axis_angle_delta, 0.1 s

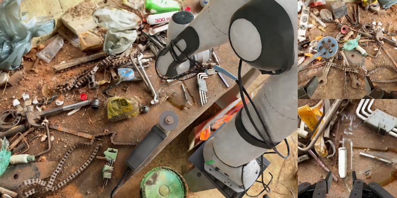R 381 -428 68, 0 -1 -100, -97 26 0, 41. L 345 384 396, 46 0 -89, 4 -100 2, 89. Camera 69 9 970, 30 -28 -91, -68 -73 0

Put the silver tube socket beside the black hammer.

right position: -0.1 -0.5 0.1; rotation: 0.44 -0.80 0.41 0.4; gripper: 4.1
